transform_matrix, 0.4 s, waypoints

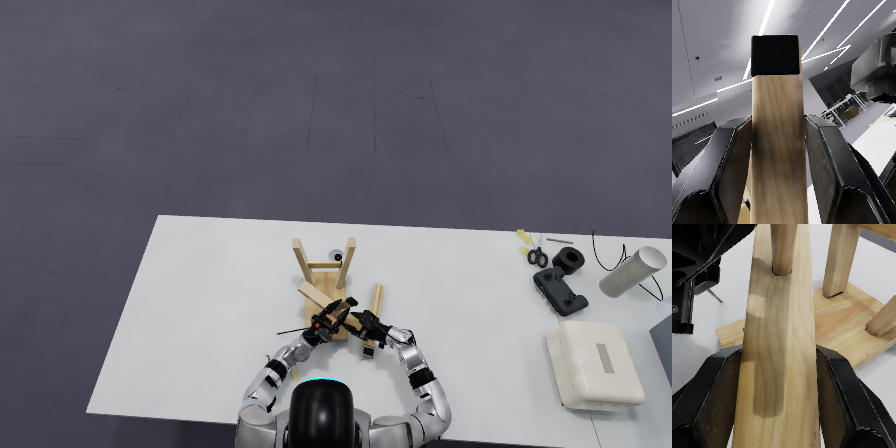R 327 -63 115, 46 82 -36, 87 -49 -2, 34. L 334 -44 198, 52 -66 54, -43 -75 -51, 28. Camera -97 -5 1207, 57 -1 -82, 2 -100 3
right matrix: 0.188 0.869 0.457 0.327 0.302 -0.494 0.815 -0.063 0.934 -0.015 -0.356 0.115; gripper: 0.034
left matrix: -0.739 -0.425 0.522 0.334 -0.034 -0.751 -0.660 -0.044 0.672 -0.505 0.541 0.198; gripper: 0.028

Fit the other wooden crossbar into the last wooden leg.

right matrix: 0.179 0.870 0.460 0.325 0.300 -0.493 0.817 -0.064 0.937 -0.008 -0.349 0.118; gripper: 0.060
left matrix: -0.725 -0.421 0.545 0.337 -0.055 -0.754 -0.655 -0.044 0.687 -0.505 0.524 0.194; gripper: 0.000
